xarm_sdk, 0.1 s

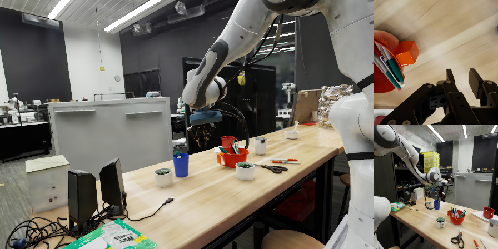R 605 -78 143, 14 -21 -97, 58 81 -9, 27. Camera -23 545 351, 76 -64 -13, -65 -76 -5
arm.set_servo_cartesian([605.1, -78.3, 142.6, -174.5, 13.6, 145.7])
arm.set_gripper_position(262)

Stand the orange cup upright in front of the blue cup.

arm.set_servo_cartesian([590.4, -109.7, 144.4, -178.1, 10.6, 146.1])
arm.set_gripper_position(263)
